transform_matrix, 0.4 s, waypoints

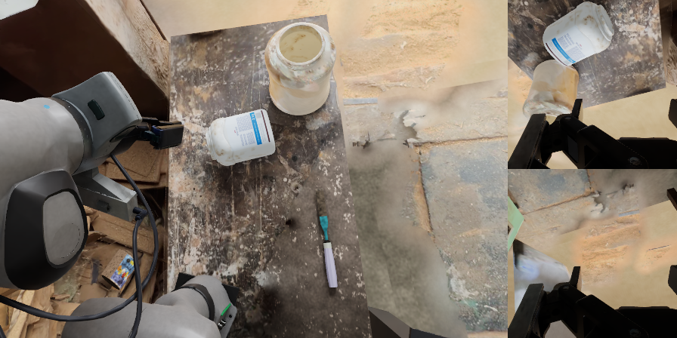R 349 -361 408, 47 -1 -88, 1 100 0, 88. L 354 375 387, 48 0 -87, 8 100 4, 88. Camera 199 99 855, 21 18 -96, 23 -97 -13
right matrix: -0.884 0.010 0.467 0.349 0.008 1.000 -0.007 -0.361 -0.467 -0.003 -0.884 0.408; gripper: 0.088
left matrix: -0.872 0.077 0.484 0.354 0.086 0.996 -0.005 0.375 -0.483 0.037 -0.875 0.387; gripper: 0.088

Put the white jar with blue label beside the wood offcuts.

left matrix: -0.730 0.533 0.428 0.392 0.502 0.843 -0.194 0.403 -0.464 0.073 -0.883 0.277
